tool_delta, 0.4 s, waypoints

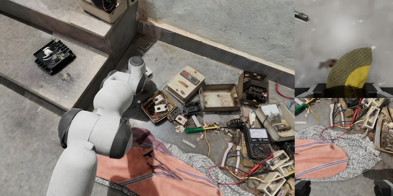R 359 670 -122, 2 100 1, 87 -1 -49, 78. L -44 988 519, 0 100 1, 74 -1 67, 45. Camera 1000, 1 91 42, 100 -1 0

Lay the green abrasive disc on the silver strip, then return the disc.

L499498498500500500495
